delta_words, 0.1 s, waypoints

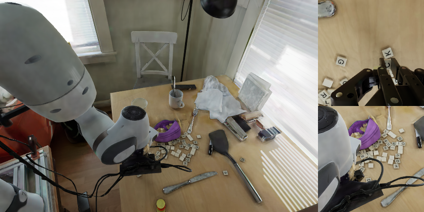R -74 682 315, -2 100 -1, -99 -2 -14, 17. Camera 723, 1 70 72, 100 -1 0

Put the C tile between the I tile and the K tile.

R left 13 away 5 ccw 14 tipright 1 close 17
